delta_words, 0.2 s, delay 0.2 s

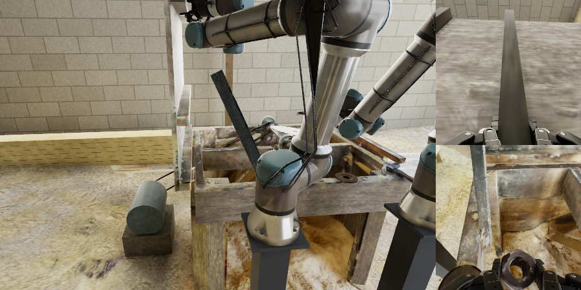R 342 432 1013, -64 77 -1, -3 0 100, 45. L -135 -126 1131, -72 -2 70, -2 100 0, 37. Camera 531, 0 37 93, 100 0 0

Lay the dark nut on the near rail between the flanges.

R right 97 down 28 near 80 tipnear 1 ccw 4 close 40 L right 0 close 36
